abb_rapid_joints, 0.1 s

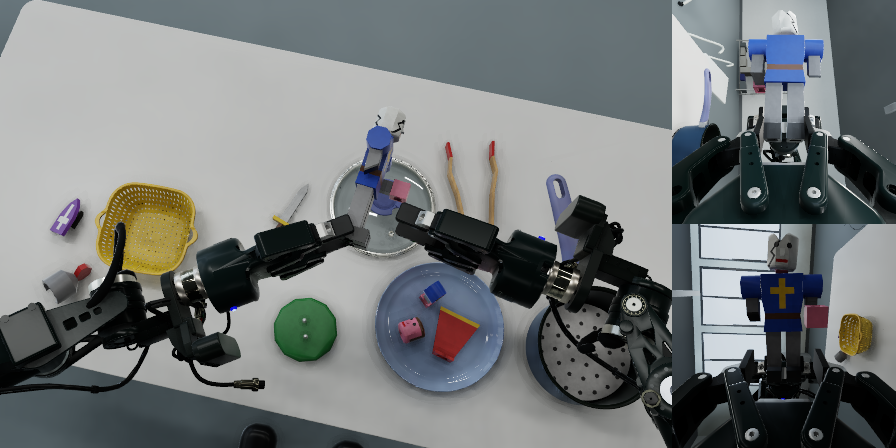R joints 44 -33 37 70 -47 49 22, 418 -64 307, 23 97 -6, 4 -7 -100, 62. L joints -30 26 -33 -92 -138 14 17, 394 0 301, 52 -85 8, -4 7 100, 43. Camera 205 -28 992, 27 5 -96, 19 -98 0
T_ROB_R: MoveAbsJ [43.7,-33.1,37.4,69.9,-46.8,48.8,22.0], vmax, fine, tool0;
T_ROB_R: g_MoveTo 61.8;
T_ROB_L: MoveAbsJ [-29.5,25.9,-33.1,-92.1,-138.4,14.0,16.7], vmax, fine, tool0;
T_ROB_L: g_MoveTo 43.0;

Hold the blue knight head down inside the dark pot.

T_ROB_R: g_MoveTo 61.7;
T_ROB_L: MoveAbsJ [-29.5,25.9,-33.3,-92.2,-138.5,14.1,16.9], vmax, fine, tool0;
T_ROB_L: g_MoveTo 0.0;
